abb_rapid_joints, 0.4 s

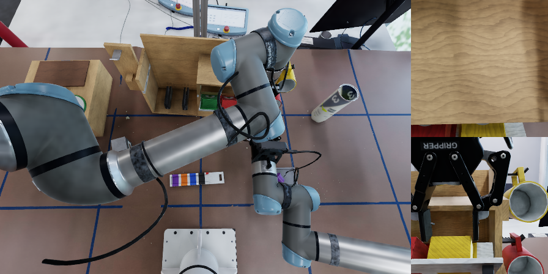R joints 11 -74 98 -61 16 81, 491 -224 176, 98 -8 -16, -8 -100 -1, 13. L joints -34 -175 -49 -88 -111 -61, 541 -184 223, 4 0 -100, -8 -100 0, 59. Camera 196 -10 811, 34 -2 -94, -2 -100 2
T_ROB_R: MoveAbsJ [11.4,-73.8,97.8,-61.1,16.1,80.9], vmax, fine, tool0;
T_ROB_R: g_MoveTo 13.4;
T_ROB_L: MoveAbsJ [-34.0,-175.5,-48.6,-88.0,-111.1,-61.4], vmax, fine, tool0;
T_ROB_L: g_MoveTo 59.3;

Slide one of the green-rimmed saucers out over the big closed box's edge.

T_ROB_R: g_MoveTo 0.0;
T_ROB_L: MoveAbsJ [-35.1,-165.0,-75.9,-72.0,-109.5,-61.3], vmax, fine, tool0;
T_ROB_L: g_MoveTo 49.7;
